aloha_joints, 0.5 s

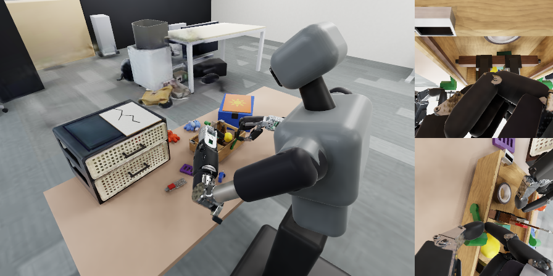R joints -18 -35 27 -128 58 29 29, 317 -103 96, 54 40 -74, 74 18 64, 0, tips 24 38 155, 9 47 145, -2 34 79, -16 33 80, -26 24 71. L joints -61 18 -40 -82 8 43 -16, 394 -67 99, -4 -73 -68, 100 -6 1, 12, tips -24 32 158, -10 53 146, 2 34 81, 17 33 81, 27 23 72. Camera -56 613 679, 49 -64 -59, -80 -61 0
[-1.070, 0.315, -0.702, -1.432, 0.148, 0.745, -0.284, 0.12, -0.024, 0.032, 0.158, -0.010, 0.053, 0.146, 0.002, 0.034, 0.081, 0.017, 0.033, 0.081, 0.027, 0.023, 0.072, -0.317, -0.613, 0.471, -2.230, 1.014, 0.501, 0.512, 0.00, 0.024, 0.038, 0.155, 0.009, 0.047, 0.145, -0.002, 0.034, 0.079, -0.016, 0.033, 0.080, -0.026, 0.024, 0.071]

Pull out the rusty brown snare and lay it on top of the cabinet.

[-1.073, 0.278, -0.713, -1.394, 0.137, 0.729, -0.265, 0.40, -0.023, 0.020, 0.162, -0.010, 0.062, 0.148, 0.002, 0.034, 0.081, 0.017, 0.033, 0.081, 0.027, 0.023, 0.072, -0.317, -0.613, 0.471, -2.230, 1.014, 0.501, 0.512, 0.00, 0.024, 0.038, 0.155, 0.009, 0.046, 0.145, -0.002, 0.034, 0.079, -0.016, 0.033, 0.080, -0.026, 0.024, 0.071]
